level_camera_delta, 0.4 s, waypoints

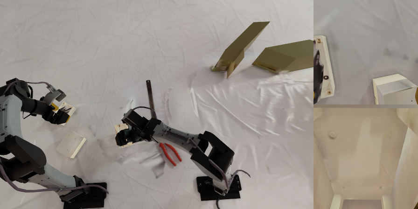R -152 822 169, -61 78 -11, 72 61 33, 67. L -445 741 277, 37 92 14, 80 -23 -55, 93. Camera 886, 0 92 39, 100 0 0

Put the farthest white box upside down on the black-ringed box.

R496457513511489542479 L568449489525521464501
